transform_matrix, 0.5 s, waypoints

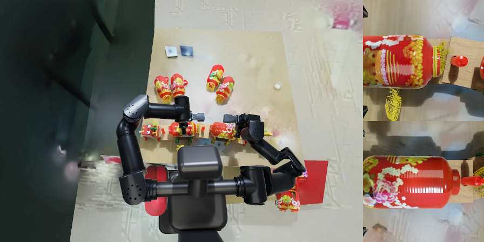R 342 -302 223, 2 12 -99, 98 -19 0, 106. L 378 38 213, -1 0 -100, -100 -2 1, 106. Camera 32 51 1326, 32 0 -95, -3 -100 -1
right matrix: 0.187 0.982 0.021 0.342 0.975 -0.189 0.120 -0.302 0.122 -0.002 -0.992 0.223; gripper: 0.106
left matrix: 0.017 -1.000 -0.005 0.378 -1.000 -0.017 -0.001 0.038 0.001 0.005 -1.000 0.213; gripper: 0.106

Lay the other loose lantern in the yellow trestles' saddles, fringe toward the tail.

right matrix: 0.189 0.982 0.024 0.343 0.975 -0.190 0.117 -0.303 0.120 0.002 -0.993 0.225; gripper: 0.107
left matrix: 0.018 -1.000 -0.004 0.378 -1.000 -0.018 -0.002 0.038 0.002 0.004 -1.000 0.213; gripper: 0.107
